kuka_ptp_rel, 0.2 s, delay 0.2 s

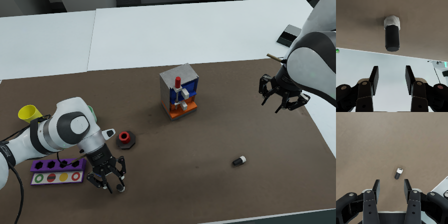R joints 10 -19 -6 -119 -1 97 56, 440 -373 294, -6 -1 -100, -76 -64 5, 44. L joints -32 1 9 -134 -31 96 -28, 280 172 89, -68 -31 -67, 40 -92 2, 44. Camera 145 -5 810, 51 -5 -86, -10 -99 0

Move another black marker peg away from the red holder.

R: GRIP(43.7)
L: PTP_REL {A1 0.13, A2 0.02, A3 -0.11, A4 -0.03, A5 -0.05, A6 0.12, A7 0.14}
L: GRIP(42.8)
